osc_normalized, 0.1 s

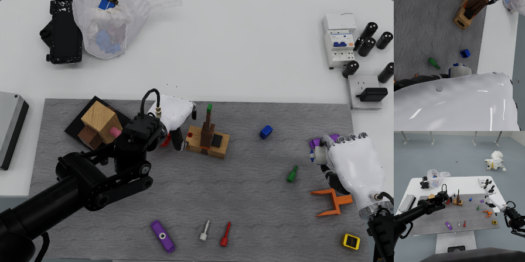R 404 -249 196, 40 50 -77, 82 17 54, 37, tips -56 110 186, -62 171 204, -63 120 151, -83 124 141, -103 129 132. L 488 28 107, -12 -48 -87, 97 -25 0, 59, tips 35 102 187, 37 193 197, 43 127 147, 64 131 139, 85 135 132. Camera 150 3 977, 36 1 -93, 2 -100 0

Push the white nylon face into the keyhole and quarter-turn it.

[0.000, 0.000, 0.000, 0.000, 0.000, 0.000, 1.00, 0.000, 0.000, 0.000, 0.000, 0.000, 0.000, 0.000, 0.000, 0.000, 0.000, 0.000, 0.000, 0.000, 0.000, 0.000, 0.003, -0.008, -0.041, 0.000, 0.000, 0.000, -0.41, 0.000, 0.000, 0.000, 0.000, 0.000, 0.000, 0.000, 0.000, 0.000, 0.000, 0.000, 0.000, 0.000, 0.000, 0.000]
